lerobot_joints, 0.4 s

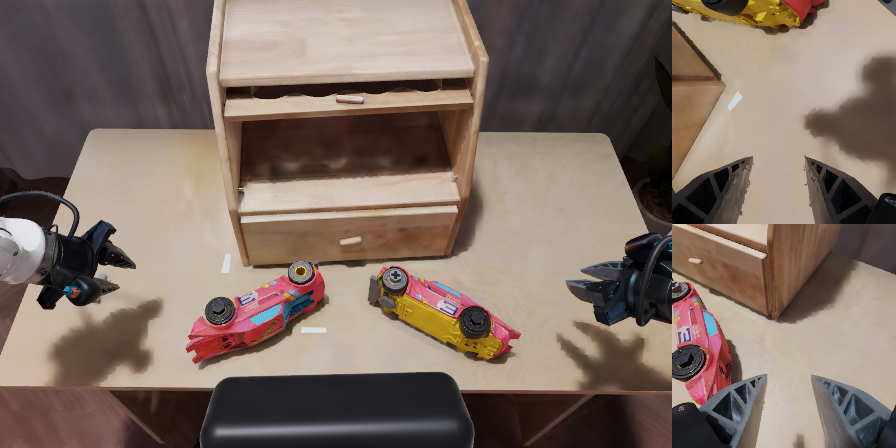R joints -73 27 35 -115 82 -1 23, 362 -373 191, 58 41 -71, 57 -82 -1, 32. L joints 57 -8 -44 -100 16 -29 -50, 418 331 135, 31 -32 -89, -62 64 -45, 35. Camera -4 2 853, 58 -2 -81, -2 -100 1
{"right_j1.pos": -72.5, "right_j2.pos": 27.3, "right_j3.pos": 35.2, "right_j4.pos": -114.8, "right_j5.pos": 82.2, "right_j6.pos": -0.9, "right_j7.pos": 23.4, "right_grip.pos": 37, "left_j1.pos": 57.0, "left_j2.pos": -8.4, "left_j3.pos": -43.5, "left_j4.pos": -100.4, "left_j5.pos": 16.2, "left_j6.pos": -29.4, "left_j7.pos": -49.9, "left_grip.pos": 41}

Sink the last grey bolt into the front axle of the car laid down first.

{"right_j1.pos": -72.5, "right_j2.pos": 27.3, "right_j3.pos": 35.2, "right_j4.pos": -114.8, "right_j5.pos": 82.2, "right_j6.pos": -0.9, "right_j7.pos": 23.4, "right_grip.pos": 37, "left_j1.pos": 59.6, "left_j2.pos": -10.3, "left_j3.pos": -40.6, "left_j4.pos": -97.0, "left_j5.pos": 60.0, "left_j6.pos": -41.9, "left_j7.pos": -27.7, "left_grip.pos": 41}
